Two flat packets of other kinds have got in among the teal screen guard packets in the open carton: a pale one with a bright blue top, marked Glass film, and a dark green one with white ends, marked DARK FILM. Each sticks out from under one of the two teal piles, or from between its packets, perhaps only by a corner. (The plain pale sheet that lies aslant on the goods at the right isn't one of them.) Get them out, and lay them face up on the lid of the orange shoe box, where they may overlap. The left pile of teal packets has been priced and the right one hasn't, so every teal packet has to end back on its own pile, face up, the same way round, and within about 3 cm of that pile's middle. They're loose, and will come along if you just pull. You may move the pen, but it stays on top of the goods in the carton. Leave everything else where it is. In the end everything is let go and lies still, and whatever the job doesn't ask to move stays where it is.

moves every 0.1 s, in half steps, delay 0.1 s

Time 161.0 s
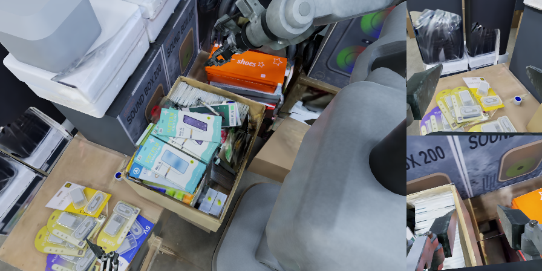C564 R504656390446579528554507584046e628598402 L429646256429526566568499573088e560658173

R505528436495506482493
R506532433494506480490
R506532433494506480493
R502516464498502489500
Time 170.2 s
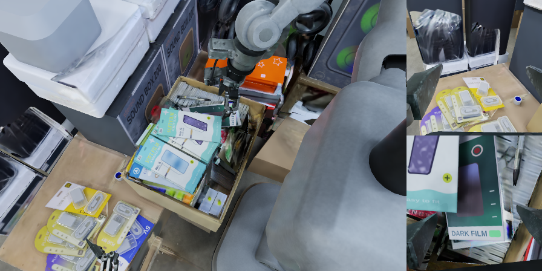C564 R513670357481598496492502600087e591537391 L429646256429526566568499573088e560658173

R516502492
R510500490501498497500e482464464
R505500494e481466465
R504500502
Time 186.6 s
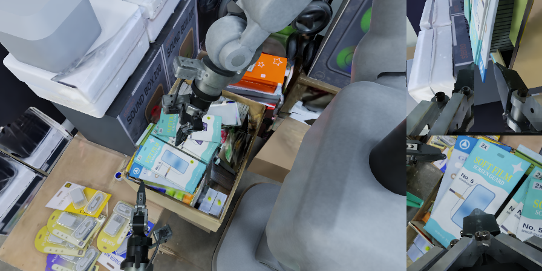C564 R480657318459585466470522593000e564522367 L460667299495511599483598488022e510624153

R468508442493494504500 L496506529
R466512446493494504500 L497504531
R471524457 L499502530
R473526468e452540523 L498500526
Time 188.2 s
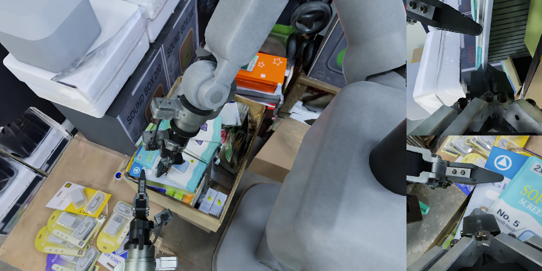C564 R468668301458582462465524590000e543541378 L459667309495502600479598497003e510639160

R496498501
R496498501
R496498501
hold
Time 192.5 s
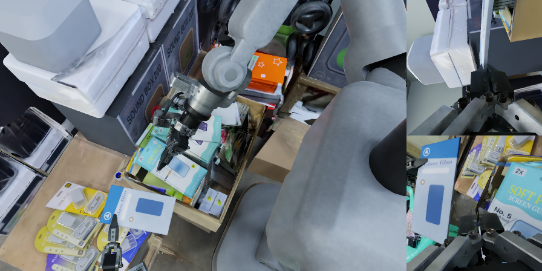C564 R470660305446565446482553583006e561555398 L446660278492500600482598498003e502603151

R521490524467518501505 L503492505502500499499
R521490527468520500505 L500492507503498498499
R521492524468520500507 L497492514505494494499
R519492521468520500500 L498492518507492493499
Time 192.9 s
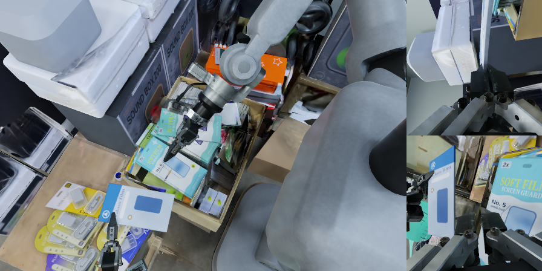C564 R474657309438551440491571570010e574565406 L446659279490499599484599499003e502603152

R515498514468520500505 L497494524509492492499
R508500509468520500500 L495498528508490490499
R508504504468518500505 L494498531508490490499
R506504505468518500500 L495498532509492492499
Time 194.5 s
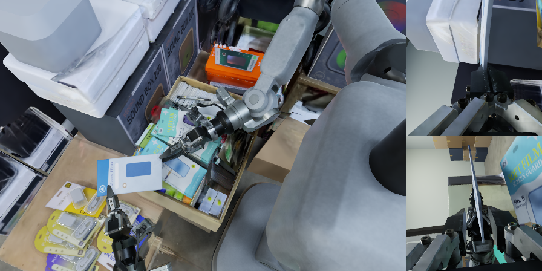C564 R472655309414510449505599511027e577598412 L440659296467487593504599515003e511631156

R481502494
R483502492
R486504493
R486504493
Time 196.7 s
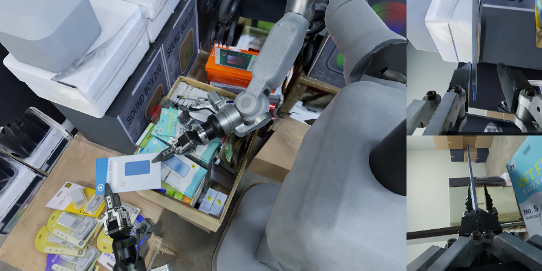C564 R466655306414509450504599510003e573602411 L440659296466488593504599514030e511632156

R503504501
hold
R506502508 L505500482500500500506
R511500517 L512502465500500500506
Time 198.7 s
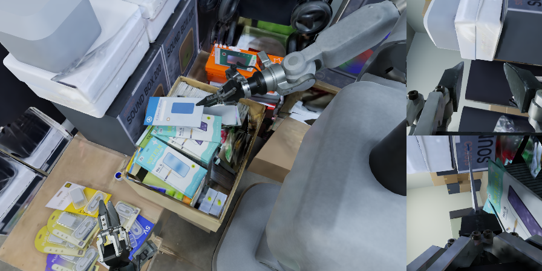C564 R494654350406516471516599502003e641595394 L445645282467487593504599515045e491584158

R541500567499514498498e572506432
R542502566499512496498e568508430
R541500567498514497498
R542498566499512498498
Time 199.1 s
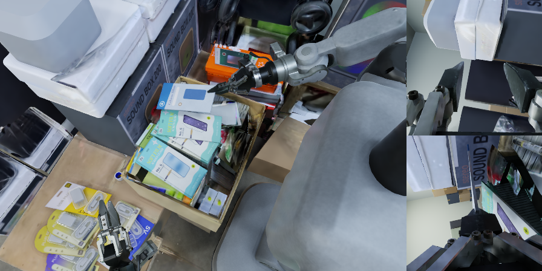C564 R502654362404518477518598500003e654595381 L445645282467487593504599515045e491584158

R545504563498514497498
R547504565499516496498
R549504558498516494498e540502431
R549506558498516494498e539506430
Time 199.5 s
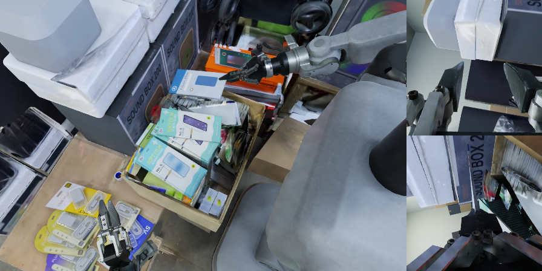C564 R512655373403520485521598496003e662593370 L445645282467487593504599515045e491584158

R548502559498516497498
R549502558498516497498
R553506556497516495498
R554508555497516495498
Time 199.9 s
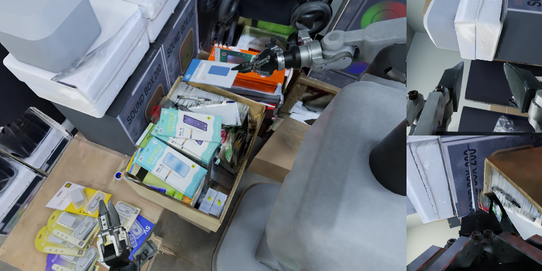C564 R521656383403523494523597492003e668592358 L445645282467487593504599515045e491584158

R556510554498516494498e519498443
R558510553498516494498e518500442
R556504554498518497498
R558506553498516497498
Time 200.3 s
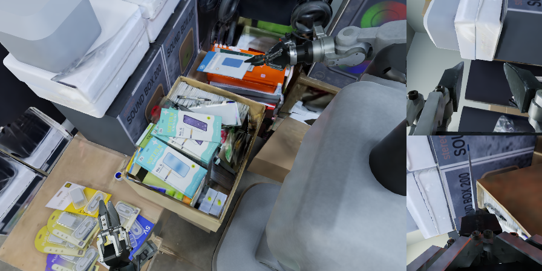C564 R532658393404527504526596487003e671590348 L445645282467487593504599515045e491584158

R558510550497516495498
R559510552498516494498
R556510547498516494498e506498462
R556512547497516495498e506502462
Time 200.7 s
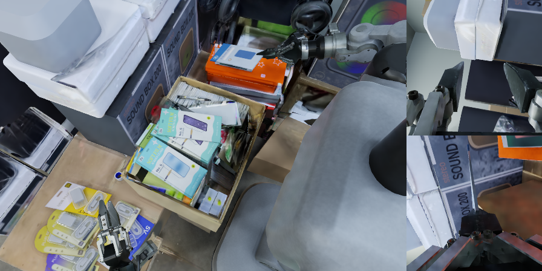C564 R543660402406530513528594483003e673588341 L445645282467487593504599515045e491584158

R548510542498516497498
R544512540498516494498
R547524538498510497498
R550532538499506498498e502518496
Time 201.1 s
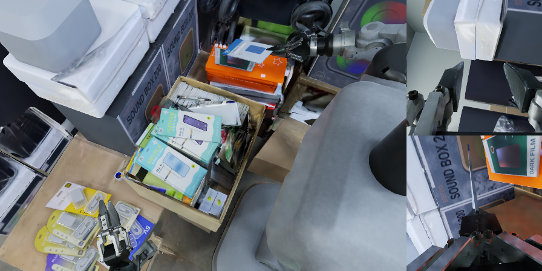C564 R552662409408533521529593478003e674588336 L445645282467487593504599515045e491584158

R534526528e501516497
R521526517
R520534511
R518536512
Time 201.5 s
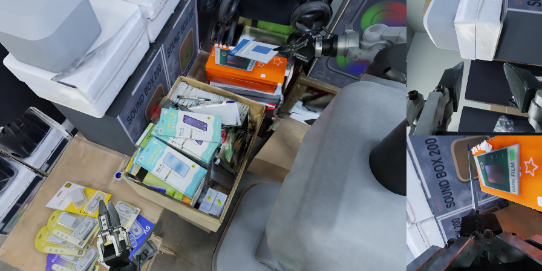C564 R559668414409534523529593477003e674590336 L445645282467487593504599515045e491584158

R511530509
R507524507e496492527
R506520505e496484529
R508522502
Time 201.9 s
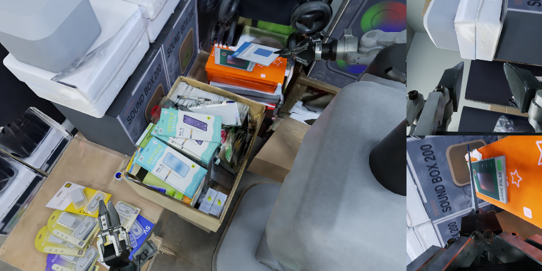C564 R561673415409533524528593477003e673593339 L445645282467487593504599515045e491584158

R507516503
R504514502
R499514503e496494519
R499514503e496492522
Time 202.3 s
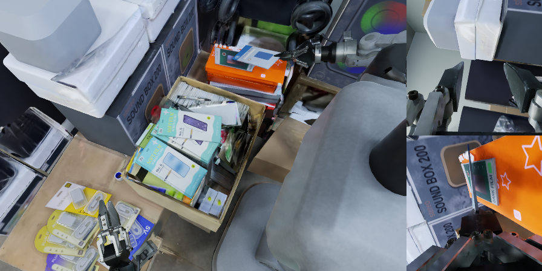C564 R562677415409534523529593477003e673592341 L445645282467487593504599515045e491584158

R502514499
R503510501
R502504503
hold
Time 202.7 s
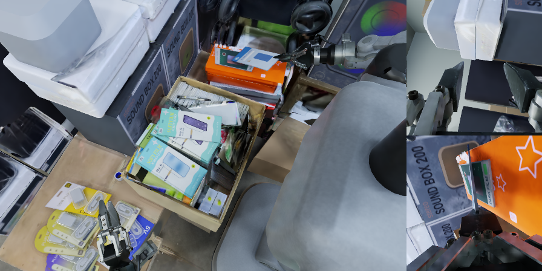C564 R562678415409534523529593477003e672591344 L445645282467487593504599515045e491584158

hold
R501504502502500499518
R503508501502500499518
R506524498500500500515
R509538499500500500505
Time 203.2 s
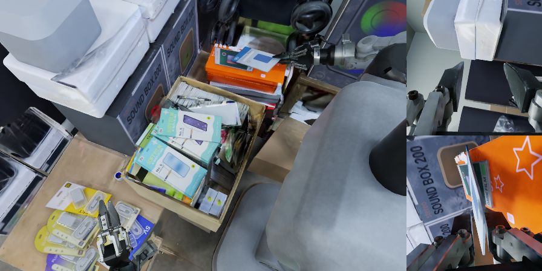C564 R562680415409534523529593477017e672592344 L445645282467487593504599515045e491584158

R512542497e493506529
R514540495e493498532
R529530485
R542516484
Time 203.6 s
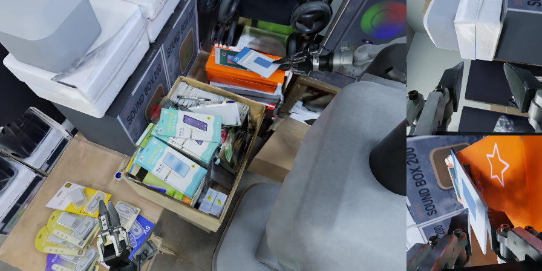C564 R564687414409534523529593478019e672593348 L445645282467487593504599515045e491584158

R548502485
R548496485e501468487
R530464491499502498507e499450484
R518438495499502498507
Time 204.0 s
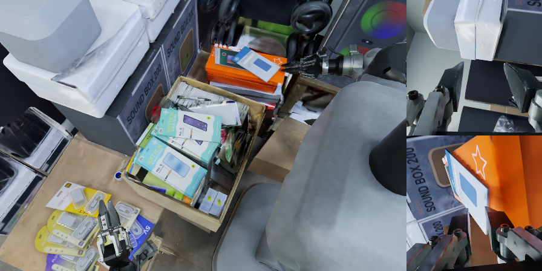C564 R572686411409534523529593477020e672589345 L445645282467487593504599515045e491584158

R508416497501500502524
R509416496500500500520
R507450500502500499513
R503482501e503498476
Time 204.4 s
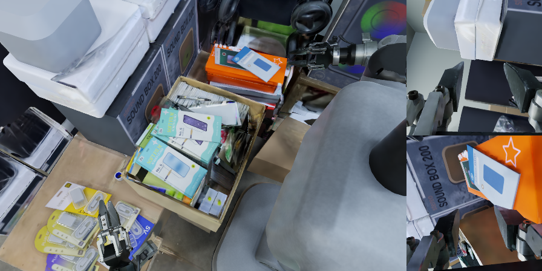C564 R574672410409534523529593477042e672579339 L445645282467487593504599515045e491584158

Re503510483
R498494501
hold
hold
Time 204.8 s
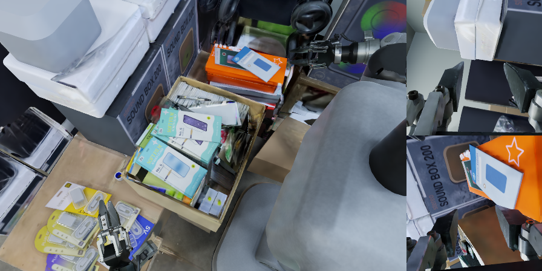C564 R574671410409534523529593477044e672578337 L445645282467487593504599515045e491584158

hold
hold
hold
hold
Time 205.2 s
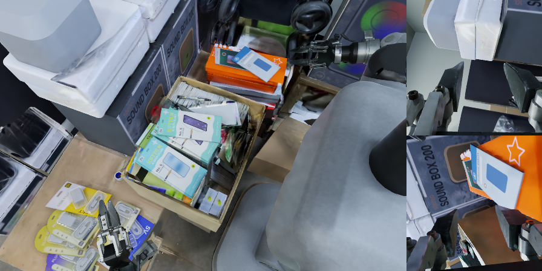C564 R574671410409534523529593477044e672578337 L445645282467487593504599515045e491584158

hold
hold
hold
hold
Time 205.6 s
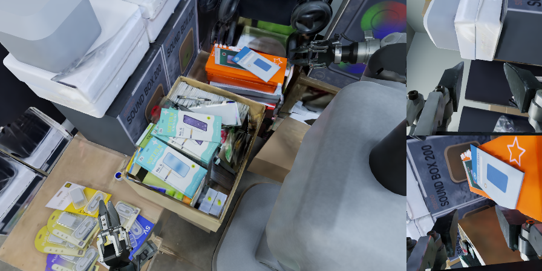C564 R574671410409534523529593477044e672578336 L445645282467487593504599515045e491584158

hold
hold
hold
hold
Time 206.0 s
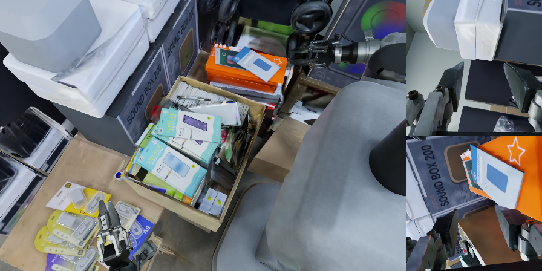C564 R574671410409534523529593477044e672578336 L445645282467487593504599515045e491584158

done
